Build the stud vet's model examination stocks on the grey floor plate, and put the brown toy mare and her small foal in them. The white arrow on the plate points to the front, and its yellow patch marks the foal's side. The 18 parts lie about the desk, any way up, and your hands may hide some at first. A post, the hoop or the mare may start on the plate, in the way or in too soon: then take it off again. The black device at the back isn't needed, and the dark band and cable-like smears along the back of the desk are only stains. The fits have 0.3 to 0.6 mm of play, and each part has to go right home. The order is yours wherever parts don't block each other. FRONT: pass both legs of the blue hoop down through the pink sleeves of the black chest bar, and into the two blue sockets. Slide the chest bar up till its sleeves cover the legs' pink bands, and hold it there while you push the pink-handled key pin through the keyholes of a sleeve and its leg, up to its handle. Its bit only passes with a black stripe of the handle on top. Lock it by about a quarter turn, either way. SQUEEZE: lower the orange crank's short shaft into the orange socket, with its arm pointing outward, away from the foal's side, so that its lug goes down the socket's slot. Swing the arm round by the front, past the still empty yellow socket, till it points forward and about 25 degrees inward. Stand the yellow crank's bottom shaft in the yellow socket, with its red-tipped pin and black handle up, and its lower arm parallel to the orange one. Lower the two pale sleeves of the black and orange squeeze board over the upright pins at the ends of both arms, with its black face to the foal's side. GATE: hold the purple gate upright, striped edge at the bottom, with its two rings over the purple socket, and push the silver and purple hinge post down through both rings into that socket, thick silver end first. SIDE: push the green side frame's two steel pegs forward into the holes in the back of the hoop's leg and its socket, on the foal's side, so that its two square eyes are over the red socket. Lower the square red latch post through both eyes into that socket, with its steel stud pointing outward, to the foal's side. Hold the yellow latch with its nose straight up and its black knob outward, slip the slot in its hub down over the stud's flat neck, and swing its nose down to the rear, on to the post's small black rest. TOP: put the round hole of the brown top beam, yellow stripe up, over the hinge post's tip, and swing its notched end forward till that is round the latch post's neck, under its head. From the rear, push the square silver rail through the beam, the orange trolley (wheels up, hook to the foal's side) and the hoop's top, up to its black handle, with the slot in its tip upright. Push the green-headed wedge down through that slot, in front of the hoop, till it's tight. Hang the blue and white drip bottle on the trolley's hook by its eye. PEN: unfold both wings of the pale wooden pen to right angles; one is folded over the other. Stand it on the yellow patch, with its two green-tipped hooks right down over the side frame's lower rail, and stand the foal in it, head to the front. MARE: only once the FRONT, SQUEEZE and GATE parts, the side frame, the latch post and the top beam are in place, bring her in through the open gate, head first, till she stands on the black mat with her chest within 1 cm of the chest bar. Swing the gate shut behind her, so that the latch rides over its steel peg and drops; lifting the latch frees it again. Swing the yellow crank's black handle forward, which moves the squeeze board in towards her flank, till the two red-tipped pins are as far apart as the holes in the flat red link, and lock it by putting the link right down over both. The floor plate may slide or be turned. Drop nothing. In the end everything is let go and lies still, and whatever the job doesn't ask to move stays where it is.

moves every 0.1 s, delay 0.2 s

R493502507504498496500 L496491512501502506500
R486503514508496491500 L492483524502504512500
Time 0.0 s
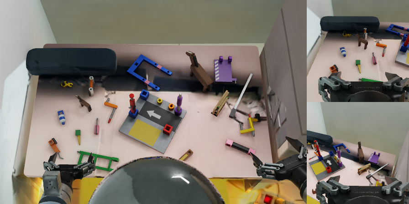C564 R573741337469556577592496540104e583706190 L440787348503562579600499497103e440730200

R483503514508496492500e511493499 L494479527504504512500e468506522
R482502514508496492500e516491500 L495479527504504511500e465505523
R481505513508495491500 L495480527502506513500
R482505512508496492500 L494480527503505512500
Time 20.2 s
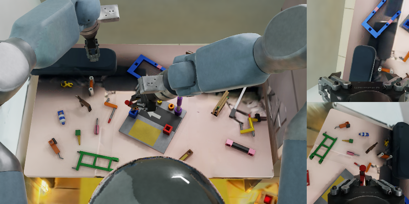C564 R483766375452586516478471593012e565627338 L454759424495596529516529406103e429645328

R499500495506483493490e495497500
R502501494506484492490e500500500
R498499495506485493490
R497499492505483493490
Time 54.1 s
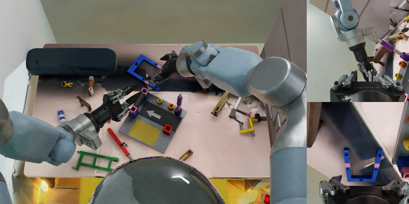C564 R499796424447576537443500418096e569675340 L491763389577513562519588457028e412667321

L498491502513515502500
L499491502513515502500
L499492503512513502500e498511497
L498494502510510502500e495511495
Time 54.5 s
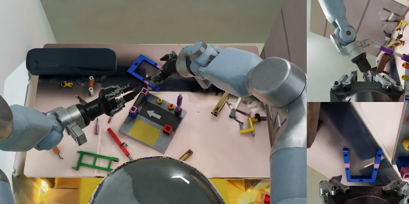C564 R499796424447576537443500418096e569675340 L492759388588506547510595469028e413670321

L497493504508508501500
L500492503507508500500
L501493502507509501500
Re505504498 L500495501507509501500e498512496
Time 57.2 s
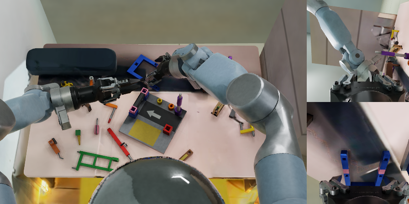C564 R494805428447577537443500418087e559688337 L491754388597502526501599487028e413677320

R499500499500500501460
R499500500500500500460
hold
hold
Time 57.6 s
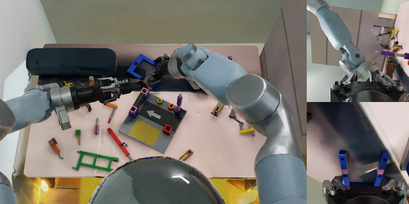C564 R494805428447577537443501418088e561687337 L491754388597502526501599487028e413677320

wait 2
R499484500
R499470500
R493459503502500495490
R487459503504501489490
R476458499505499485490
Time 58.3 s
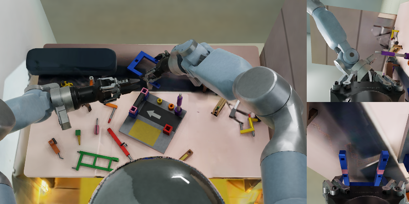C564 R495797430452579539441504419088e563679339 L491754388597502526501599487028e413677320

R477459499505500483490
R476457500504500483490
R479456500504501482490
R490457494499502484490
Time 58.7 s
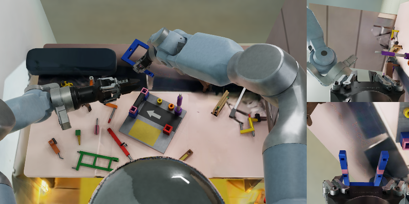C564 R488781430473585546443524421088e559663342 L491754388597502526501599487028e413677320

R497461484492502486490
R511473481487503493490
R516484478485503499490
R519493488490503500490
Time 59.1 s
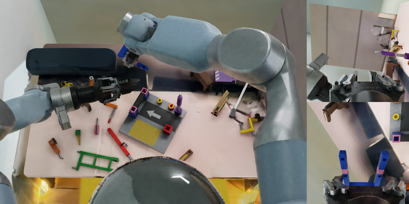C564 R487767423492592537447528420088e552651343 L491754388597502526501599487028e413677320

R519495488490503501490e499483498
R522497478485503502490e492476498
R520495489490502500490
R521495490490503500490
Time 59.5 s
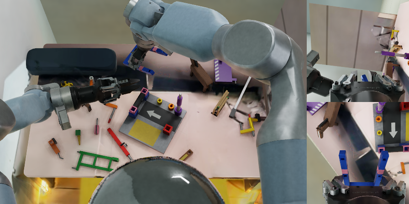C564 R495766414492598517443510419088e551645343 L491754388597502526501599487028e413677320

R521498478485504502490
R521497489491503500490
R522496490491503500490
R521497478485503503490
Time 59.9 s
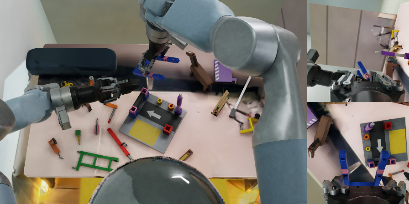C564 R503765408492600502439497421088e547640342 L491754388597502526501599487028e413677320

R521498488490502501490
R522498489491502501490
R520497476486502503490
R521499482489502502490
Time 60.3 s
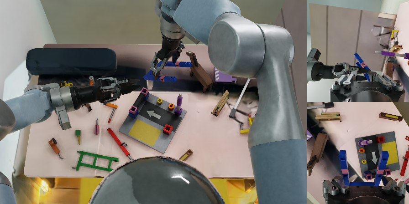C564 R511764398488597481437477426088e545640341 L491754388597502526501599487028e413677320

R514497485497497507490
R509493480501494514490
R503491481505493514490
R493492486510492513490
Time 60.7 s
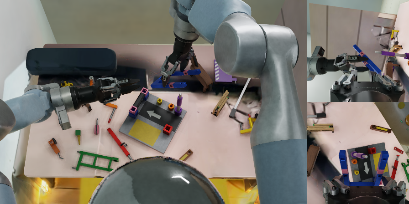C564 R517763393479595475443468425088e550638341 L491754388597502526501599487028e413677320

R485492488511491514490
R488492489511492513490e539485490
R489493490512492513490e540490490
R486491490512492514490
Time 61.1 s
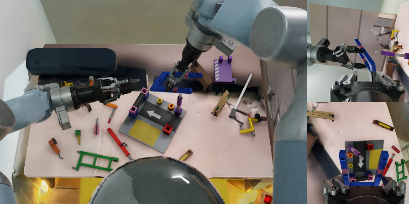C564 R515761390464593488458472414088e563628338 L491754388597502526501599487028e413677320

R491495491506495508490
R493496493505496507490
R492494497508494508490
R494495495507495508490
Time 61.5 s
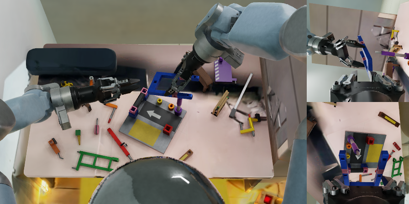C564 R511758388452587495470478407088e574626336 L491754388597502526501599487028e413677320

R495496496504497505490
R496496497504497504490
R494495498506496506490
R494495497507496507490
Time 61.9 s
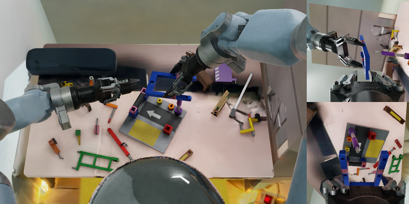C564 R509757387445583499477484404088e579626335 L491754388597502526501599487028e413677320

R494496496506496507490
R496497496502498504490
R499499498
R498499499
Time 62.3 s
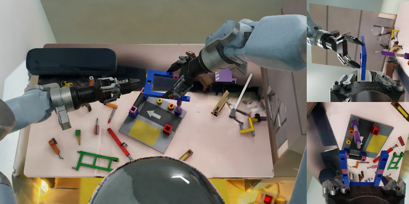C564 R508756386438579502483489402088e582626334 L491754388597502526501599487028e413677320

R498499499
R498499499
R498499499
R498498499
R499499499
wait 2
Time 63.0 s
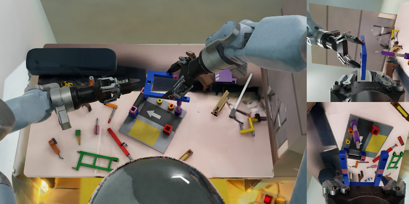C564 R507756386438579502482489402088e582627334 L491754388597502526501599487028e414677320

L508502502
L514503504500500499500
L513502503
L509502502e497508497
L508501502e495506496
L507499503
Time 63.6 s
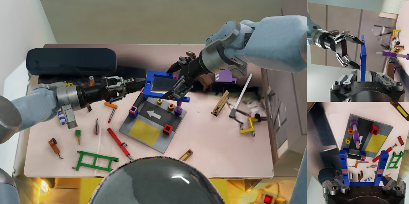C564 R507756386438578502483489402088e582627334 L496755389597502525501599487028e415679320

L504500501
L504500501
L506500501
L508500501
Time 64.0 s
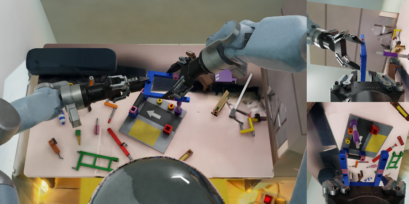C564 R507756386438578502483489402088e582627334 L498755390597502526502599487028e415680320

L507500501e498505498
L503501501e496505497
hold
L498501500500499500471
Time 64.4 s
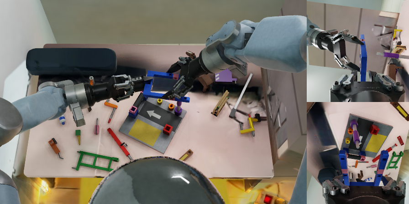C564 R507756386438578502483489402088e582627334 L501755391597501526502599487028e415680320

L498501500500499500471
L499500500500500500482
L499500500500500500489
L499500500500500500488
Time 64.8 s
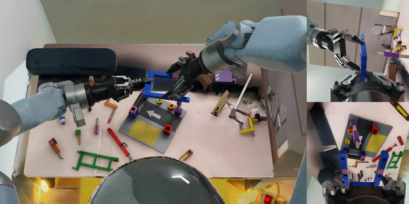C564 R507756386438578502483489402088e581626334 L501755391597502526502599488012e415681319

L499500500500500500488
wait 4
Re487493502
Re473487505
hold
hold
hold
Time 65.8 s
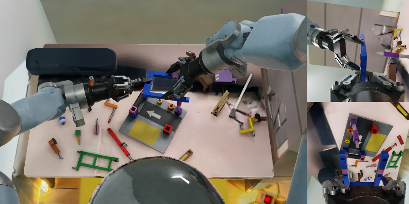C564 R507756386437578502483489402088e577624335 L501755391597501526502599488012e415681319

hold
R501500500500500500514
R501500500500500500512
R501500500500500500510
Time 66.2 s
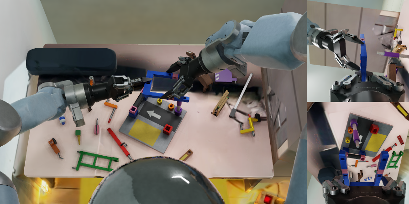C564 R507756386437578502483489402092e576623335 L501755391597502526502599488012e415681319

hold
hold
hold
hold
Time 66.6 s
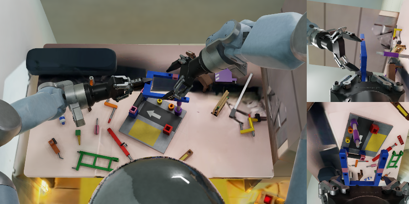C564 R507755386437578502483489402099e576623334 L501755391597502526502599488012e415681319

R505496499
R508491499
R508489500
R504494499
R504496499
R504495498
